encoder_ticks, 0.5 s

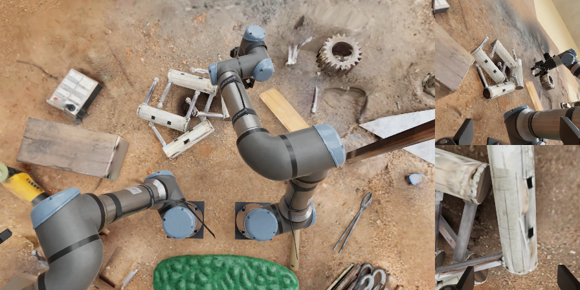R joints -74 -116 -90 -77 106 12, 571 -52 158, -28 19 -94, 0 -98 -20, 87. L joints 30 -116 -51 -164 72 106, -14 602 478, 69 -56 -47, 4 -61 79, 88. Camera 80 3 1257, 21 1 -98, 2 -100 -1
1207,733,1023,1167,3249,2186,87,2393,726,1471,187,2867,3256,88

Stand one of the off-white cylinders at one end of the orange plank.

1162,605,1107,1201,3312,2060,87,2393,726,1471,187,2867,3256,88
